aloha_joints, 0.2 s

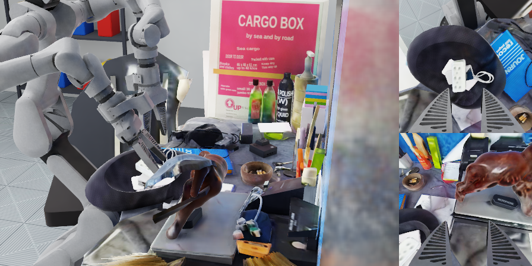R joints -76 -79 21 -113 108 -70 -26, 527 -387 206, 56 11 -82, 18 -98 0, 86. L joints -38 -16 115 -55 -11 -49 -69, 435 -171 197, 7 1 -100, 43 90 4, 68. Camera 976 -1603 836, -24 89 -38, 97 26 0
[-0.659, -0.278, 1.999, -0.953, -0.188, -0.862, -1.202, 0.57, -1.332, -1.379, 0.359, -1.967, 1.876, -1.224, -0.461, 0.71]

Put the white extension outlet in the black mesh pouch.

done
